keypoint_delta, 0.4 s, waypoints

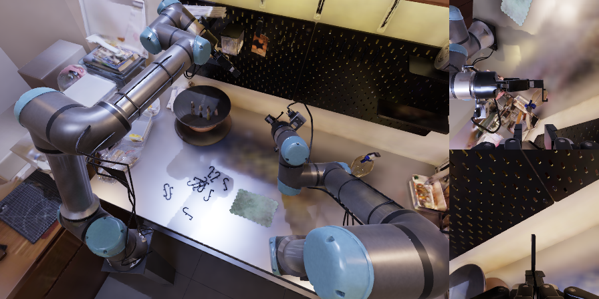R 202 764 648, -1 55 83, 75 56 -36, 4. L 41 583 725, 74 57 -36, 0 53 84, 27. Camera 1038, 0 83 56, 100 0 0

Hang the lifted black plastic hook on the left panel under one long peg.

R487475639557476510557458514 L501501499498498497499502505
